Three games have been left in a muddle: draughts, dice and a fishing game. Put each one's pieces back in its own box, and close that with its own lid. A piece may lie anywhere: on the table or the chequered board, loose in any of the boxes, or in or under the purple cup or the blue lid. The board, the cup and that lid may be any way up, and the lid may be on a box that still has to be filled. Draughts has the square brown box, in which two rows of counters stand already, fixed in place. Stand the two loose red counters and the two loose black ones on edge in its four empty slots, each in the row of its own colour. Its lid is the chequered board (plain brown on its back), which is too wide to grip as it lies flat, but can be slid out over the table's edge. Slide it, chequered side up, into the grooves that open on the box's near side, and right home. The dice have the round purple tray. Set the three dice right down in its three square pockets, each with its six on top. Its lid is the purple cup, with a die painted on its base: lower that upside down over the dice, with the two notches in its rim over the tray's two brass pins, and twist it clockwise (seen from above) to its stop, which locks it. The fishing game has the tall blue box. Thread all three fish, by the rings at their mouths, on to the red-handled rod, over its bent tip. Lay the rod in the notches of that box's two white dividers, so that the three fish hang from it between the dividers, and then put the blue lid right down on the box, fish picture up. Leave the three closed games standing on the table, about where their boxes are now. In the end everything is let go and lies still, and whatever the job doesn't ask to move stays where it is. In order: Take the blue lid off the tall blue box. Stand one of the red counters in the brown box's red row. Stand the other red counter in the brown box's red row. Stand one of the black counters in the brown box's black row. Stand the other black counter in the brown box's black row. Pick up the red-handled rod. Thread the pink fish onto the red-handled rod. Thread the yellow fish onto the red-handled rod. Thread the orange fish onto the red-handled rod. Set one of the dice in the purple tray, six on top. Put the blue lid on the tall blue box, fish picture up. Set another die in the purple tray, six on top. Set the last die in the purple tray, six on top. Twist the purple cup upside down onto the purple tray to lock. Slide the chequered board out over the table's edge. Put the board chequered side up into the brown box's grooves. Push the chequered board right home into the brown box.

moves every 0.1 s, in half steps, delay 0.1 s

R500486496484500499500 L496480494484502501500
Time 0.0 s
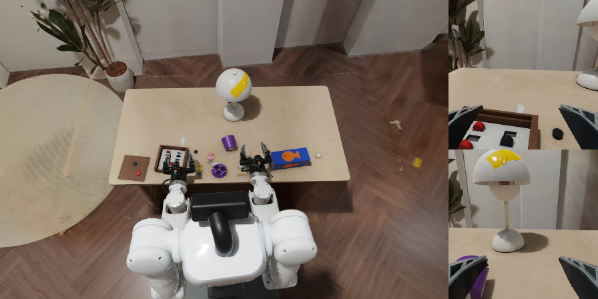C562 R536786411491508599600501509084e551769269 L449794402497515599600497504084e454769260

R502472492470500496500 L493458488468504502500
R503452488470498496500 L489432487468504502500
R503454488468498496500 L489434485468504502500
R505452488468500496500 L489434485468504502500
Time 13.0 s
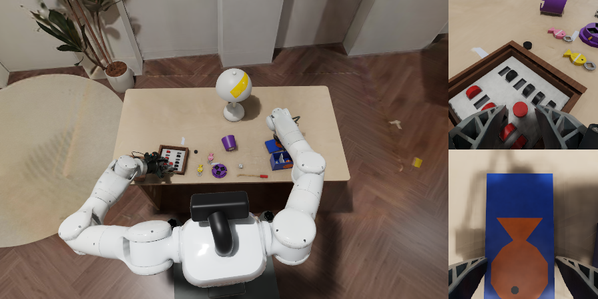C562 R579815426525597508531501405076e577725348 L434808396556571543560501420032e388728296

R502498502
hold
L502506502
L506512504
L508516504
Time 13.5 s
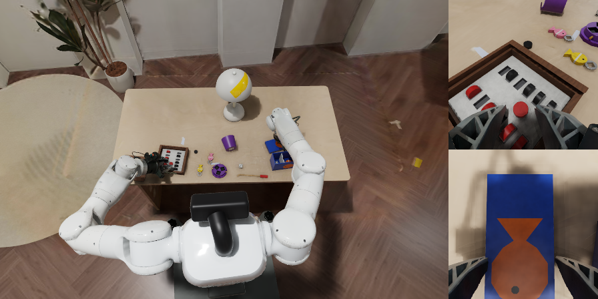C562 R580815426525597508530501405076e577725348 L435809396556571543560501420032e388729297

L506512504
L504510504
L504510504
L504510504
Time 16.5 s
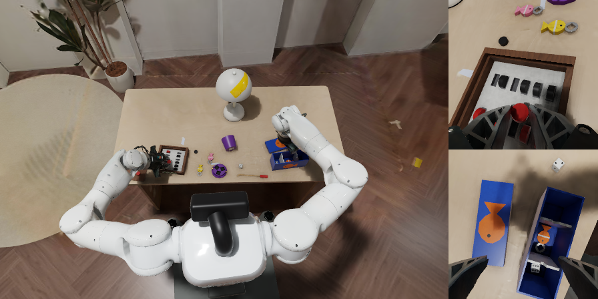C562 R576787403519598510543501410083e604711332 L434806397547581535513533406018e388726302

R492528439498494502500e526492469 L500498500509520515490
R495528446496494500500e520490475 L504496500507518512490
R498514470 L504496500504510506490
R497504488 L502498502507516512490
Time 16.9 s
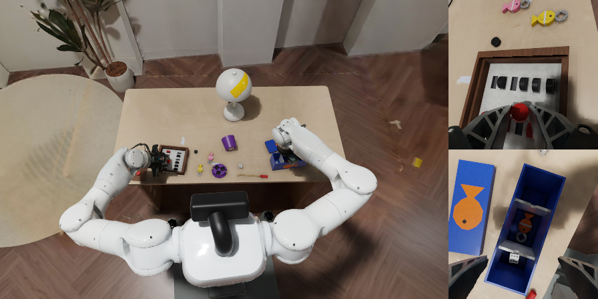C562 R575791395519598509545500411083e608711327 L434806397543584534499538407018e388725303

L500498500513526519490
L504496500513528521490
L500496502513528521490
L500496502513530521490
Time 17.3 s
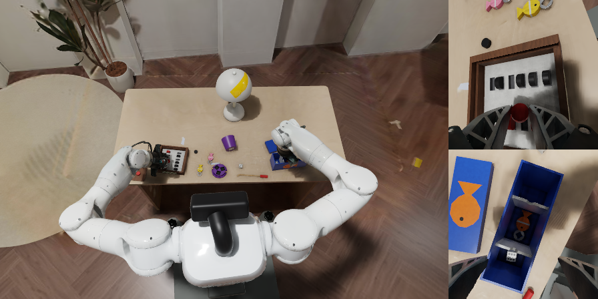C562 R575791395519598509545500411083e608711327 L433806398537587534475544414018e388724304

L498498502513528523490
L498496502513528523490
Re500488502 L500496500513528521490
Re500486502 L500496502513528521490e500504498
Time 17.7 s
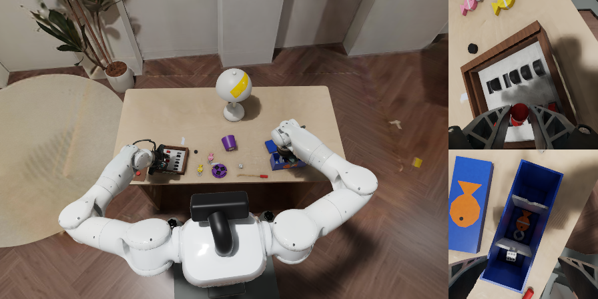C562 R575792395519598509545500411083e608710327 L432806398530589535454545424018e388723304

L500498500513530521490e500506498
L502498500513528521490
L502498502513528521490
L500500500511530521490
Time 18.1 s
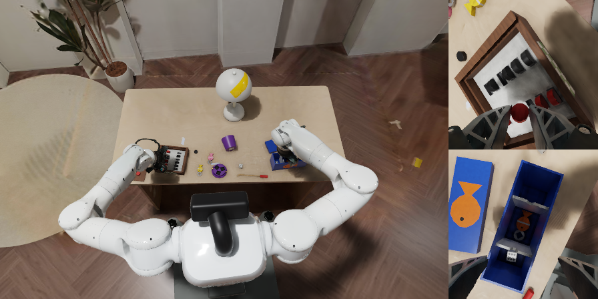C562 R575791395519598509545499411083e608709328 L431805399522590538429541443018e388723304

L498498502511528521490
L500498502513528521490
L500498500513530521490
L500500500513530521490
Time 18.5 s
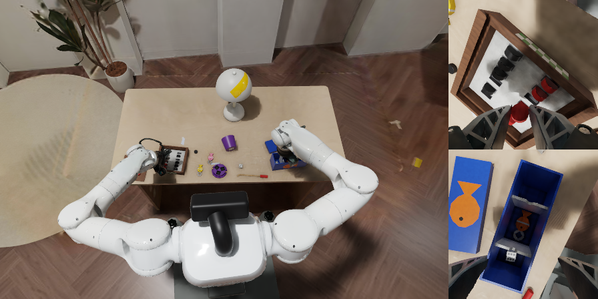C562 R575791395519598509545500411083e608709328 L430805400516589543413533463018e388722304

L498500500513528521490
L500500498511528521490
L500500500511528521490
L500500502513528521490
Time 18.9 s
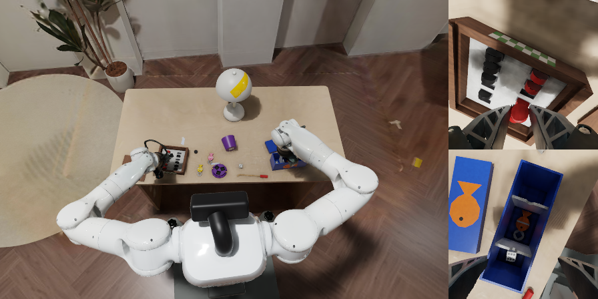C562 R575791395519598509545500411083e608709328 L430805400511587547404522481018e387722303

L498502500513528521490
L500504498511528523490
L500504498511528523490
L504508496509522515490
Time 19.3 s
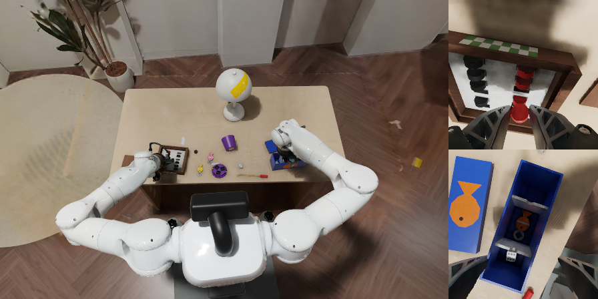C562 R575791395519598509545500411083e608709328 L429805401507584554400507503018e387721302

L502514496504512508490
Re500490502 L502516496504508506490
Re500488502 L502518498504510506490
L502516496502508504490
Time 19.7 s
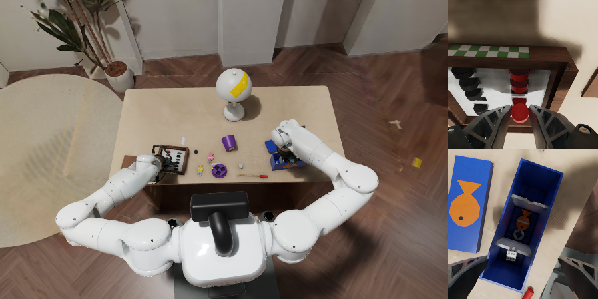C562 R575791395519598509545500411083e608708328 L429808401507582556401500511018e387721302

L502510496
L504504498
L504504498
L504502498
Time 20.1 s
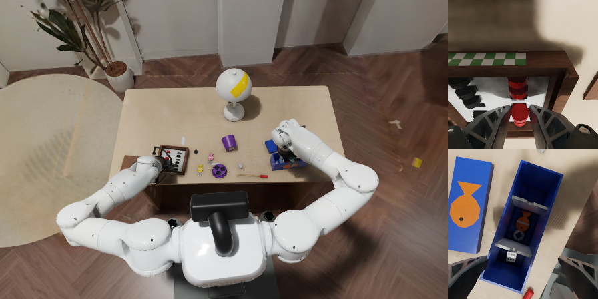C562 R575791395519598509545499411083e608708328 L429809401507582556401499513018e387722302

hold
hold
hold
L502508498
L502514498
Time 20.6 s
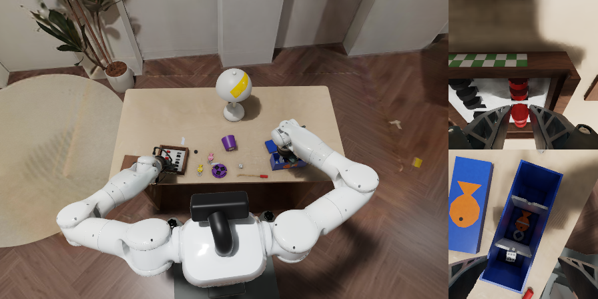C562 R575791395519598509545500411083e608707328 L429809400507582556401500513018e387722302

L500512498
L500510500
L500510500
L498510500
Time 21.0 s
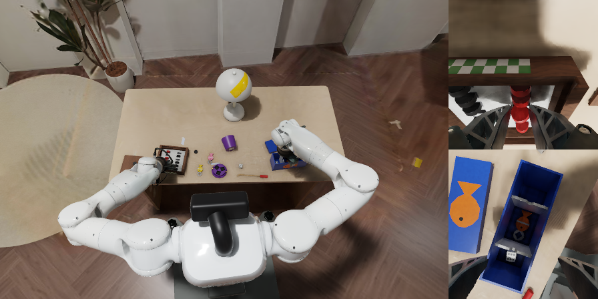C562 R575791395519598509545500411083e608707328 L430811400507582556401500513018e388723303

L498506502
L498506502
L498504500502498498490
L498504500518498497490
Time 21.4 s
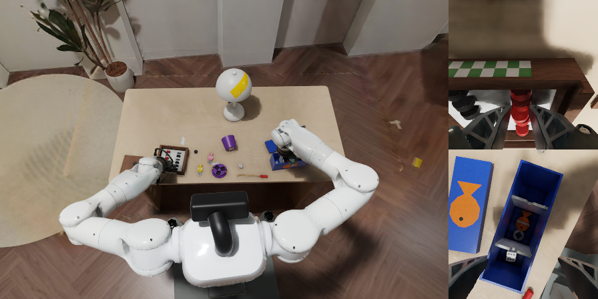C562 R575791395519598509545500411083e608707328 L430812402507580560401500512018e388724302

L496504496532500496490
L499508486518500497490
L497508488
hold
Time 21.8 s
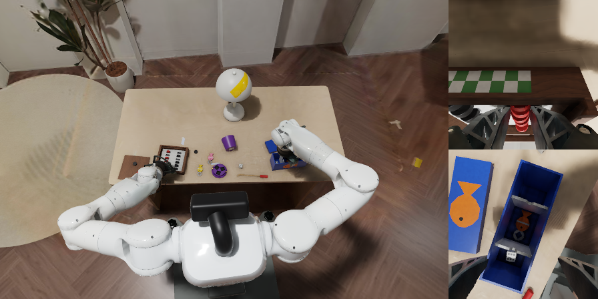C562 R575791395519598509545500411083e608707328 L430813400509573568401500512018e387724300

hold
L498498500500500502514
L498498500500500502510
L498498500500500500507
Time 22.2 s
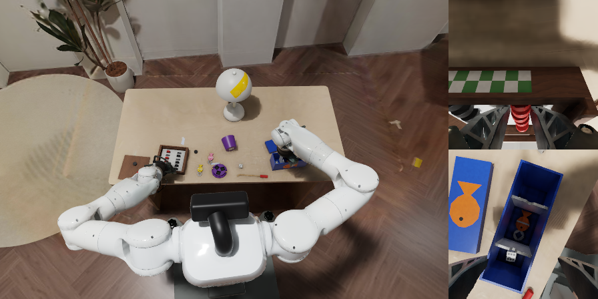C562 R575791395519598509545500411083e608707328 L430813400509573568401500512028e387724300

hold
hold
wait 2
R504502502502484502495 L497472490500496500500
R508502504504468502495 L493446480498494500500
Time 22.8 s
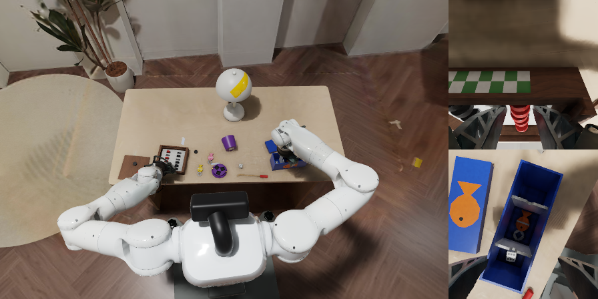C562 R575792395517598512553501415080e609707327 L429810398507574567401500510028e386721297

R514502501504468500500 L474444472496486500500
R510502501502470500500 L456456467496478500500
R510500501502476500500 L454470469496480500500
R510500503502476498500 L452482471496480498500
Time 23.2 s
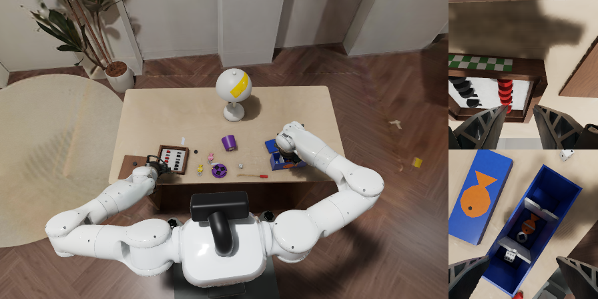C562 R576792396514598516567503426079e611706324 L422802393499575566400501498028e383716292

R510500503502474498500 L442492468494476498500
R508500500502476500500 L440496468494476500500
R512500501502476500500 L440502470494478500500
R510500501502474500500 L436510472492476500500
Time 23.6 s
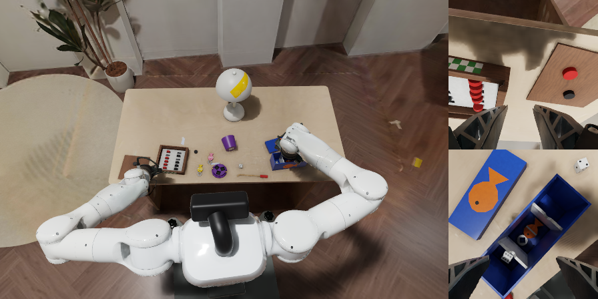C562 R578792396510597521582504442079e613706320 L408801386489579561402502479028e382711288

R510500501502476500500 L435512474494476500500
R510500501502474500500 L445530487496478500500
R512500503502470500500 L450552493494478502500
R512500501502476500500 L468548496494484500500
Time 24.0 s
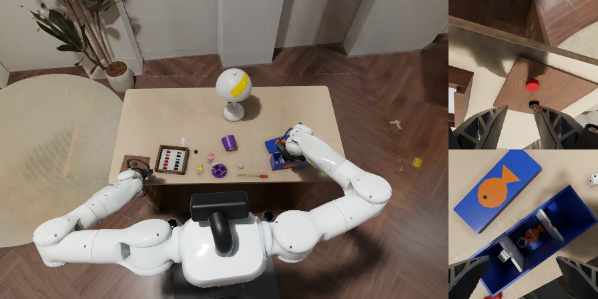C562 R579792397505597523591505458079e614705317 L398806384480580556406501465028e381710287

R512500501502474500500 L488526497496494500500
R512500503504466500500 L496508498
R516500503504464500500 L502504498
R518502501502464498500 L502504498
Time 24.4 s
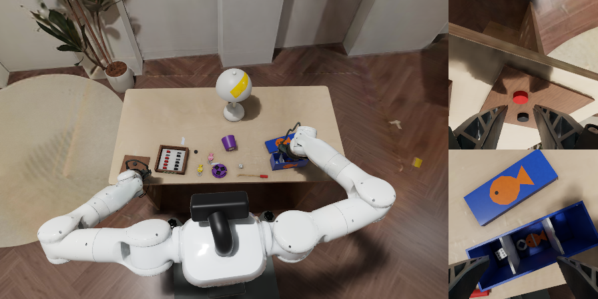C562 R580792397498596526598507481079e615705314 L396809384479581555407501463028e382713289

R516502501502464498500 L502504498
R514502501502464500500 L502504498
R516502499502464500500 L500504498
R518502499502464500500
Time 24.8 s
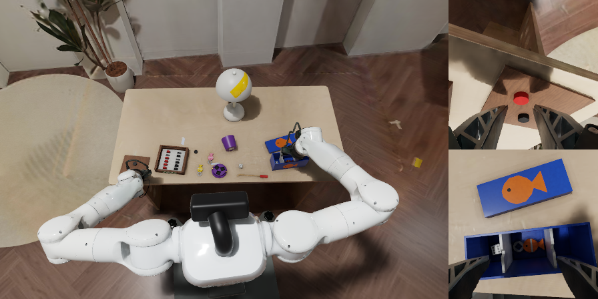C562 R582792398491596527599507510079e616704312 L397809384479581554407501463028e382713289

R518502501502466500500
R518502501502466500500
R516502501502464500500
R518500501502464500500
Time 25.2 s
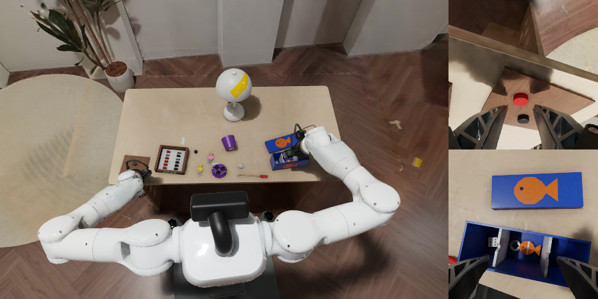C562 R584792398481595525591507540079e617704311 L397810384479581554407500463028e382713289

R516500503504464500500
R516500503504464500500
R514502503504464500500
R516502505504464498500
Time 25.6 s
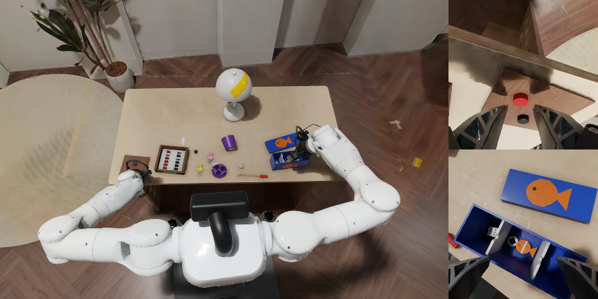C562 R586792399475594522579507561079e616703312 L397810384479581554407500463028e382713289

R516502503502464498500
R516500505502464500500
R516502505504464500500
R516502505504464498500
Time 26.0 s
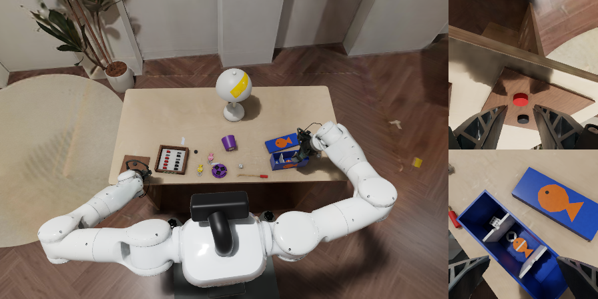C562 R588792399469594517558505581079e615703316 L397810384479581554407500463028e382713289

R516504503502464498500
R514504505504464500500
R516506505504464500500
R516506503502464498500
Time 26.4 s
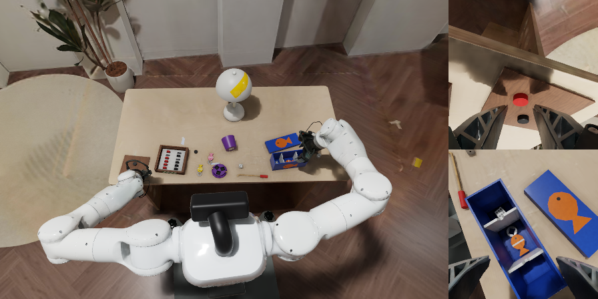C562 R590792400464593510533503594079e613703320 L397810384479581554407500463028e382713289

R512510503502464498500e484518525
R512512501502464500500e485520523
R508512500504464502500
R508512500504464500500
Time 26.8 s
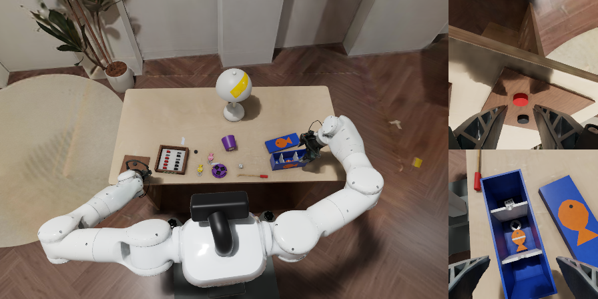C562 R591794400463593502506500600079e609706326 L397810384479581554407500463028e382713289

R504514500502474498500
R502518500500482498500
R502518498500484500500
R502516498500488500500
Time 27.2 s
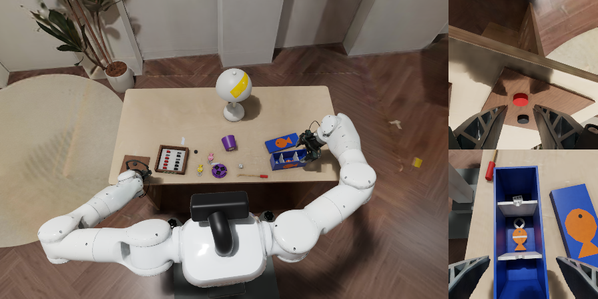C562 R591797400462593497488498599079e606707330 L397810384479581554407500463028e382713289

R504512496
R504506496
R504504498
R504502498
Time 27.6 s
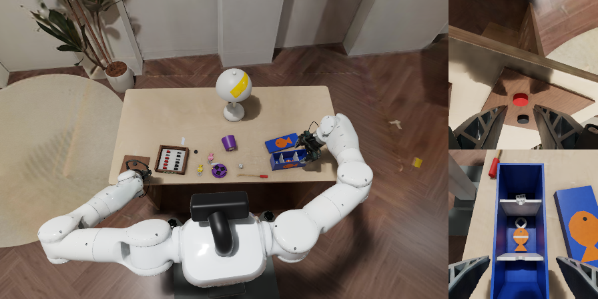C562 R591798400463593496486499599079e606708331 L397810384479581554407500463028e382713289

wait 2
L500506502
L498512504
L498516504
L498512504
L500512506
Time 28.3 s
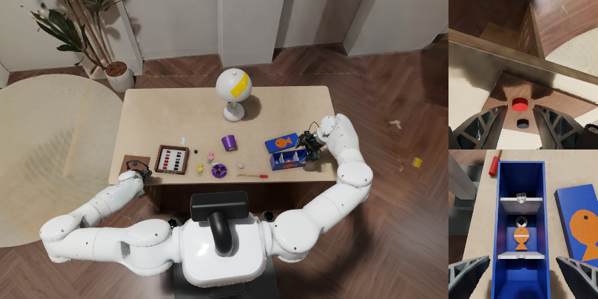C562 R591798400463593496486499599079e606708331 L396812384479581554407500463028e382714290

L498512506
L498512504
L498506502
hold
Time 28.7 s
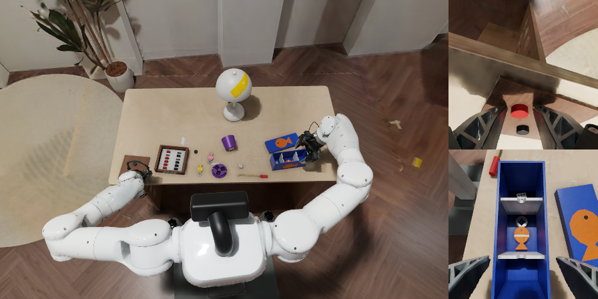C562 R591798400463593496486499599079e606708331 L396814385479582554407500463028e383716291

hold
hold
L500500502500500500481
L500498500500500500481
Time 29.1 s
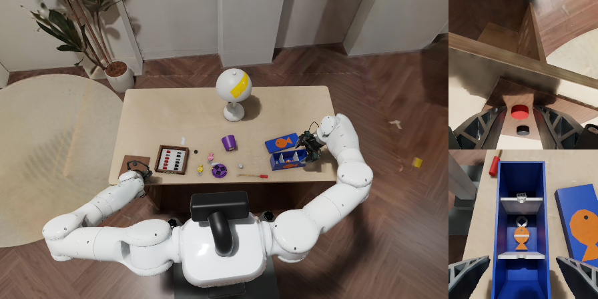C562 R591798400463593496486499599079e606708331 L396814385479581554407500463019e383716291

L500498500500500500490
L500498500500500500492
L500498500500500500492
L500498500500500500492
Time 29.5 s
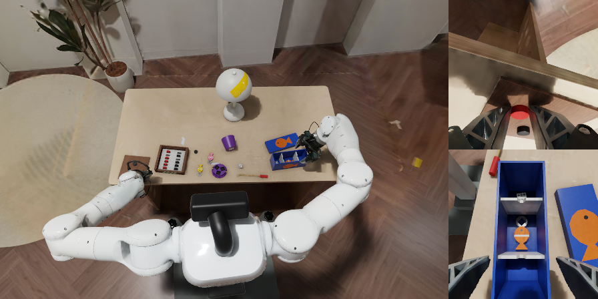C562 R591798400463593496486499599079e606708331 L396814385479581554407500463018e383716291

R498508500
R496516500
R496518500
R498514500
R498512500
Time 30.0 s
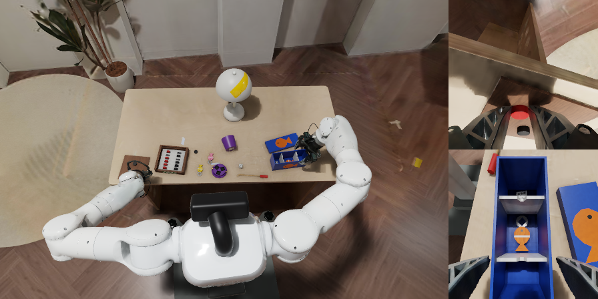C562 R591801400463593496487499599079e605709331 L396814385479581554407500463018e383716291

R496514500
R496514500
R498508500
hold
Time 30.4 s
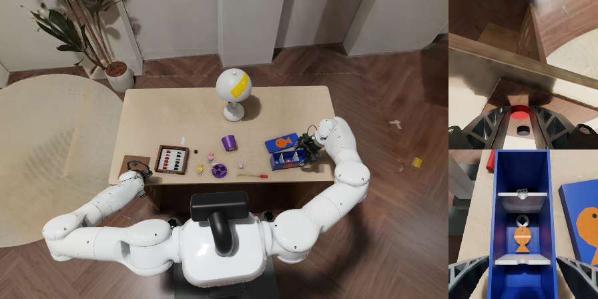C562 R591803399463593496487499599079e605710331 L396814385479582554407500463018e383716291

hold
hold
R498500502500498500470
R498500502500498500470
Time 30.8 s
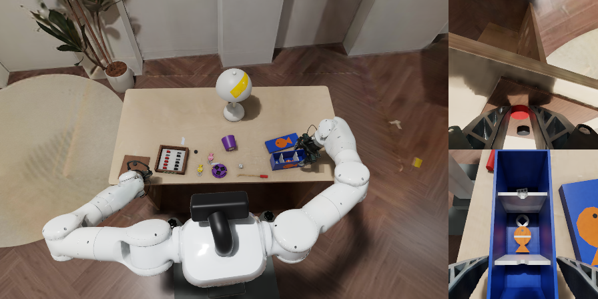C562 R591803400463593496486499599067e605710332 L396814385479581554407500463018e383716291

R500500500498500500483
R500500498498500500490
R500500500500500500490
R500500500500500500490
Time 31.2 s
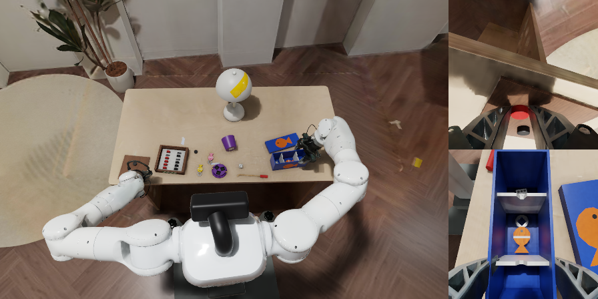C562 R590803399463593496487500599060e606710330 L396814385479582554407501462018e382714290

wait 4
R498494494500510500490 L500478500500496496490
R499490488500522500490 L500454500500492492490
R497490484502532502490 L504454508505482484490
R493492484502536502490 L509470511505474478490
R491494479502538502490 L513480511503470476490
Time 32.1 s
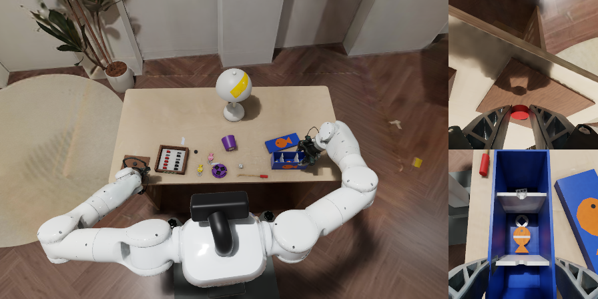C562 R591803395463593504512500599060e611708322 L397807385482584552415513449018e382712289

R489494481502538502490 L513480513503470476490
R491494481502538502490 L517484515505470476490
R491496479502538502490 L521486517505472476490
R493502482502530500490 L523488517504472474490
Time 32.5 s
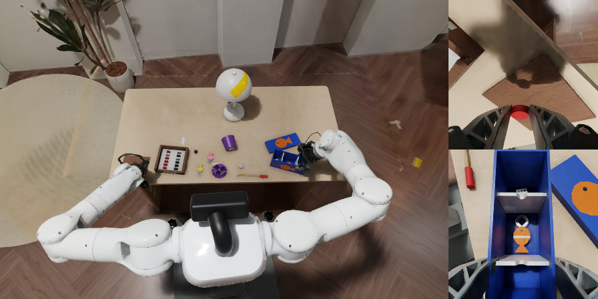C562 R590802392465593514536499593060e615706314 L400804387485585550430526434018e382713290

R493508486500522500490 L521488517506470474490
R494504496500512502490 L517492517505470476490
L519494515503472476490
L521496515503470476490
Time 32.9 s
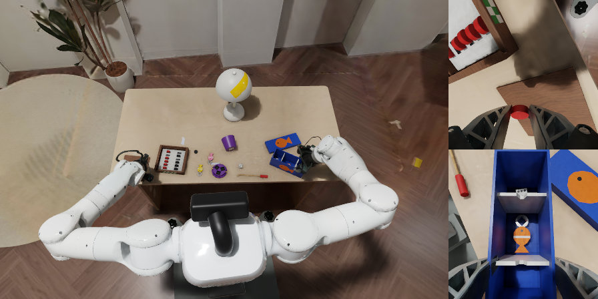C562 R589803391467593518545499589060e617705310 L404802390490586550452539422018e382714291

L519496515503470476490
L521498515504470474490
L519496515504470474490
L521498515503470476490
